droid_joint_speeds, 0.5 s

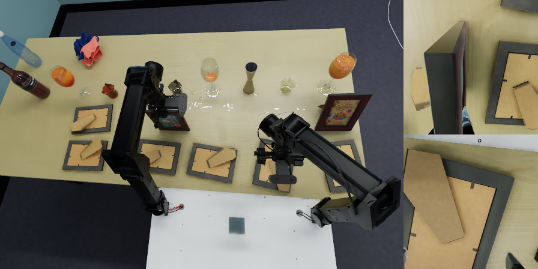R joints 39 88 71 -81 -9 -140, 167 -136 110, -22 4 -97, 3 100 4, 74. L joints -3 108 109 -91 1 87, 342 276 163, -2 -1 -100, -100 2 2, 13. Camera -14 11 943, 33 14 -93, 5 -99 -13

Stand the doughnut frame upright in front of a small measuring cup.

[0.08, -0.20, -0.18, 0.12, 0.18, -0.40, 0.16, 0.00, 0.02, 0.02, -0.02, 0.00, 0.00, 1.00]
